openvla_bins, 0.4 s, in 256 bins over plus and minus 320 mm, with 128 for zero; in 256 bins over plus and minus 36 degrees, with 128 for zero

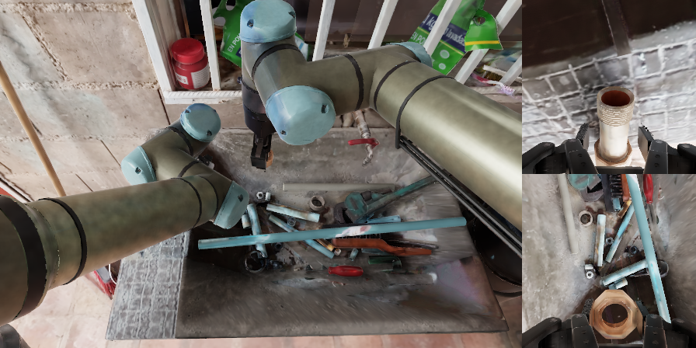R 4 -39 683, -2 53 85, -17 83 -53, 46. L -266 10 845, -49 36 79, -24 82 -52, 56. Camera 892, 2 -53 -85

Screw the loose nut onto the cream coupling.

128 128 128 128 128 128 15 128 129 130 128 128 128 164
